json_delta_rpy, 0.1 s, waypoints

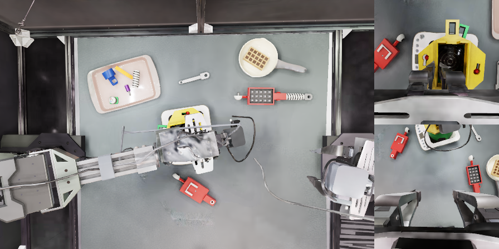R 42 -254 236, 8 51 -86, 99 -17 -1, 53. L 78 25 110, -8 23 -97, 98 20 -4, 4. Camera 149 -1 773, -3 6 -100, 0 -100 -6

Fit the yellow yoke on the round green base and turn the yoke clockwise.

{"right": {"position": {"x": 0.3, "y": -0.1, "z": 0.3}, "rotation": {"roll": 0.3, "pitch": -0.2, "yaw": -0.2}, "grip": 0.99}, "left": {"position": {"x": 2.6, "y": 0.0, "z": -5.7}, "rotation": {"roll": 0.1, "pitch": 0.2, "yaw": 0.3}, "grip": 0.00}}
